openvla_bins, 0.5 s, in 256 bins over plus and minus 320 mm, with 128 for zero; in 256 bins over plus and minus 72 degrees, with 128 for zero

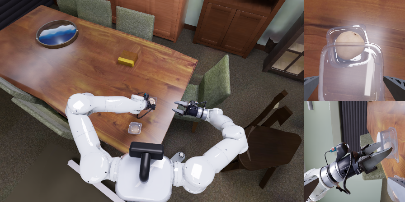R 156 36 1157, -96 -26 9, -6 51 86, 82. L -28 28 1258, 23 3 97, 94 24 -23, 77. Camera 1208, 1 -51 -86

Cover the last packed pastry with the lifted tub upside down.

128 128 128 128 128 128 255 129 127 133 113 109 121 207
